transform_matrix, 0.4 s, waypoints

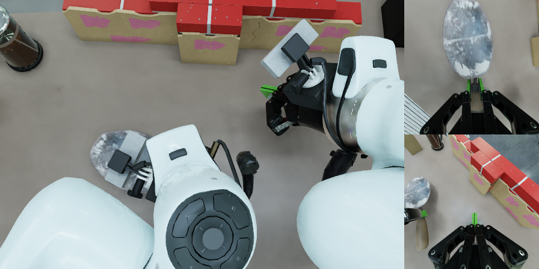R 510 -113 132, 49 40 -77, 71 -69 9, 0. L 380 37 64, 25 10 -96, 88 -44 18, 23. Camera 300 5 650, 27 0 -96, -5 -100 -1
right matrix: 0.499 0.714 0.491 0.510 0.599 -0.693 0.400 -0.113 0.626 0.095 -0.774 0.132; gripper: 0.000
left matrix: 0.401 0.881 0.250 0.380 0.894 -0.436 0.102 0.037 0.199 0.182 -0.963 0.064; gripper: 0.023

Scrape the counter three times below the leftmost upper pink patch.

right matrix: 0.492 0.719 0.491 0.520 0.597 -0.689 0.410 -0.066 0.633 0.091 -0.769 0.133
left matrix: 0.554 0.793 0.254 0.378 0.812 -0.582 0.043 0.076 0.182 0.183 -0.966 0.069; gripper: 0.000
